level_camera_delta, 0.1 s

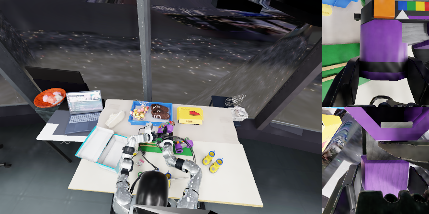R 77 807 537, 4 4 100, -67 -74 6, 51. L 25 850 518, 71 51 49, 69 -66 -31, 50. Camera 1019, 3 74 67, 100 -3 0

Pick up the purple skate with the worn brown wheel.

R499501499500500500459 L500501499500500500465
